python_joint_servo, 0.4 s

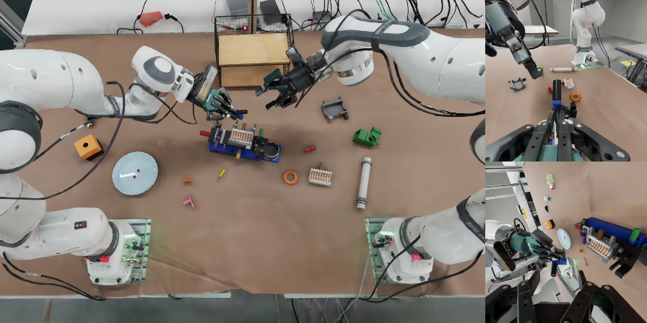R joints 22 15 11 -116 74 120 -14, 426 -23 284, -28 83 -48, -19 -53 -83, 65. L joints 10 16 -42 -125 -66 127 126, 402 77 236, -29 -80 -53, -95 32 3, 10. Camera -57 34 1055, 33 2 -94, -1 -100 -2
right.servo_j([0.381, 0.264, 0.189, -2.026, 1.296, 2.089, -0.240])
right.gripper.move(0.065)
left.servo_j([0.167, 0.278, -0.729, -2.176, -1.149, 2.219, 2.197])
left.gripper.move(0.010)

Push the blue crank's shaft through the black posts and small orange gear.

right.servo_j([0.380, 0.257, 0.188, -2.030, 1.296, 2.087, -0.238])
left.servo_j([0.147, 0.347, -0.736, -2.113, -1.192, 2.247, 2.204])
left.gripper.move(0.000)
